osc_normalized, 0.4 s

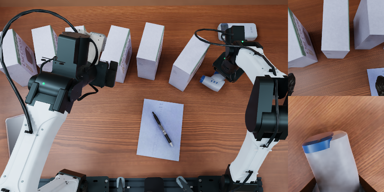R 415 -287 26, 13 -12 -98, -70 -71 0, 35. L 338 157 276, 59 -17 -79, -27 -96 1, 94. Camera 33 26 911, 31 0 -95, -1 -100 -1

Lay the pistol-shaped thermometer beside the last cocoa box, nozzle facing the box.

[0.002, 0.001, -0.013, 0.000, 0.003, 0.001, -0.28, 0.000, 0.000, 0.000, 0.000, 0.000, 0.000, -1.00]
